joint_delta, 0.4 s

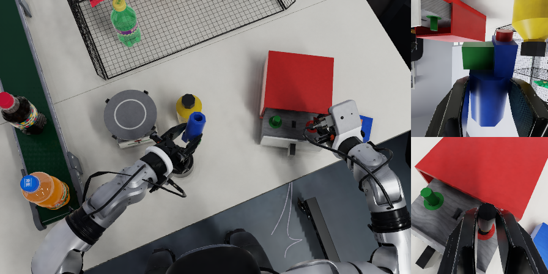R joints 2 -61 -23 -13 60 48 12, 298 -307 102, 81 12 -58, 14 -99 -1, 15. L joints -56 50 -47 -16 109 -30 -5, 327 -33 139, 52 -77 -37, 82 57 -4, 32. Camera 78 4 941, 28 -7 -96, -25 -97 0

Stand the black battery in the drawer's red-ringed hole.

R506544556527437427514485 L500500500500500500500468
